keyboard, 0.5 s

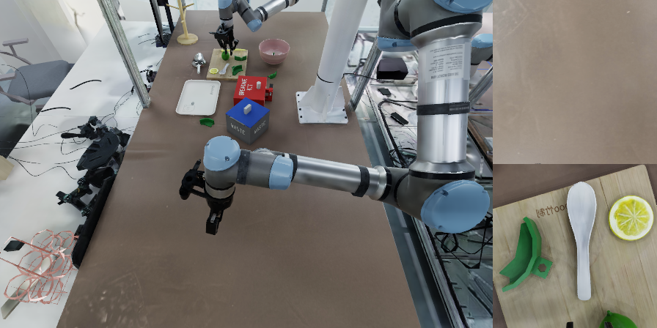R -116 911 1529, 1 100 1, -94 0 35, 32. L -88 730 323, -11 99 -5, 24 7 97, 87. Camera 1005, 0 81 58, 100 0 0

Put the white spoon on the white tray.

R> a6 f10 s20
